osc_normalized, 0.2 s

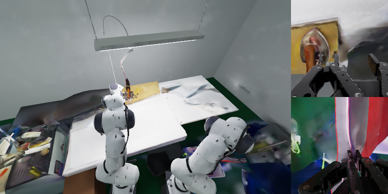R 223 -682 787, -34 -6 -94, 93 9 -34, 9. L 713 391 970, 42 14 -90, -30 95 0, 55. Camera -110 62 1908, 67 2 -74, 4 -100 2

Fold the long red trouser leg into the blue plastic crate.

[-0.036, -0.009, -0.164, 0.003, -0.049, -0.002, 1.00, 0.000, 0.000, 0.000, 0.000, 0.000, 0.000, -0.26]
